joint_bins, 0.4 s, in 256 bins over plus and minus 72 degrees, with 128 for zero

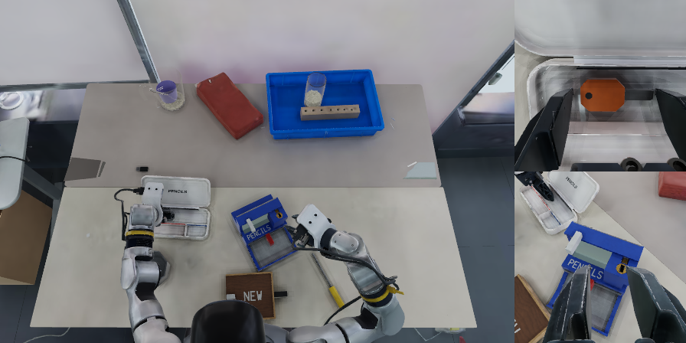R joints -30 -69 -21 -30 68 77 33, 276 -141 213, 55 63 -55, 75 -66 0, 24. L joints -70 34 -26 56 -28 73 -19, 388 217 15, 32 -3 -95, -12 -99 -1, 61. Camera 36 -45 1039, 42 -3 -91, -7 -100 0

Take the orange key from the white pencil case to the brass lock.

128 128 128 128 128 128 128 74 129 129 131 120 126 135 132 137
